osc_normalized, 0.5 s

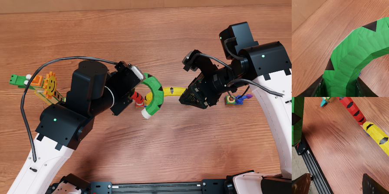R 248 -86 285, -1 63 -78, 72 -54 -44, 55. L 282 69 295, 58 -52 -63, -76 -62 -20, 29. Camera 19 24 908, 34 1 -94, -2 -100 -1

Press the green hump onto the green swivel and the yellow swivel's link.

[-0.078, 0.215, -0.084, 0.150, 0.220, -0.116, -0.18, -0.135, 0.062, -0.366, -0.027, -0.156, -0.225, 1.00]
